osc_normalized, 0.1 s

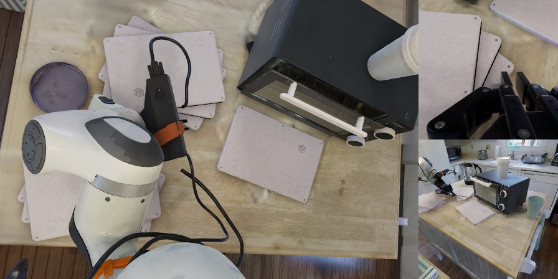R 537 80 54, 17 -68 -71, -97 -23 -1, 14. Camera 454 202 735, 7 -26 -96, -3 -97 26

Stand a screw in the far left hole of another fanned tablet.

[0.002, -0.002, 0.004, 0.000, 0.000, 0.000, 0.67]
